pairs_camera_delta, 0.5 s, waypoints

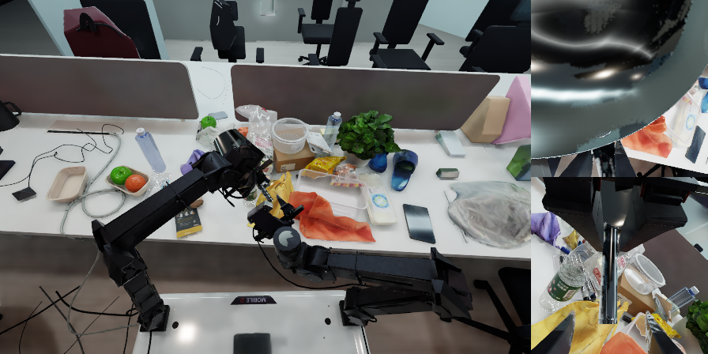R 18 80 706, -25 -67 69, 76 -59 -29, 55. L -28 14 730, 27 9 96, 78 -60 -17, 17. Camera 840, 2 -63 -78

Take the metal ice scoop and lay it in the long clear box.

R: position x=-11 y=-20 z=+22 rotation rx=+0.3 ry=-1.2 rz=+0.0 grip=-1 | L: grip=-17
